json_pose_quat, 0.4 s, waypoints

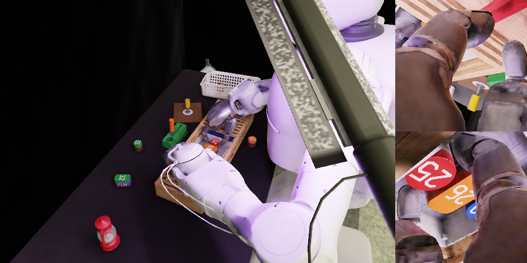R 346 -22 42, -1 11 -99, -100 -5 0, 40, tips -51 -70 201, -48 -119 201, -26 -77 96, -5 -81 91, 14 -87 80. L 358 188 104, -7 -36 -93, 98 -18 0, 15, tips -40 83 193, -39 105 192, -22 72 103, -2 75 100, 16 82 88. Camera 82 756 804, 30 -69 -66, -91 -40 1
{"right": {"position": [0.346, -0.022, 0.042], "rotation": [0.036, -0.724, 0.687, 0.039], "gripper": 0.040, "thumb": [-0.051, -0.070, 0.201], "index": [-0.048, -0.119, 0.201], "middle": [-0.026, -0.077, 0.096], "ring": [-0.005, -0.081, 0.091], "little": [0.014, -0.087, 0.080]}, "left": {"position": [0.358, 0.188, 0.104], "rotation": [0.119, 0.755, 0.628, -0.146], "gripper": 0.015, "thumb": [-0.040, 0.083, 0.193], "index": [-0.039, 0.105, 0.192], "middle": [-0.022, 0.072, 0.103], "ring": [-0.002, 0.075, 0.100], "little": [0.016, 0.082, 0.088]}}

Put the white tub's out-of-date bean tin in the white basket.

{"right": {"position": [0.346, -0.022, 0.032], "rotation": [0.037, -0.724, 0.687, 0.040], "gripper": 0.043, "index": [-0.048, -0.118, 0.200]}, "left": {"rotation": [0.118, 0.756, 0.628, -0.145], "gripper": 0.018, "thumb": [-0.040, 0.084, 0.193], "index": [-0.039, 0.104, 0.192]}}
